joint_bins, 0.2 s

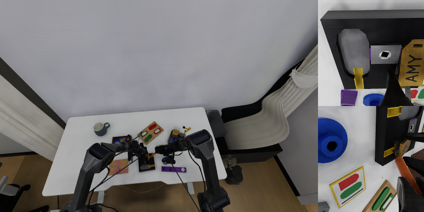R joints 16 129 -51 -75 -37 -83, 321 -68 91, 17 65 -74, -6 76 65, 12. L joints -34 138 -74 -34 23 -99, 316 10 41, 3 -31 -95, 100 7 0, 41. Camera -44 -66 1058, 61 -4 -79, -9 -100 -2

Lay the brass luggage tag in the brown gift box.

128 128 128 128 128 128 0 128 128 128 128 128 128 89
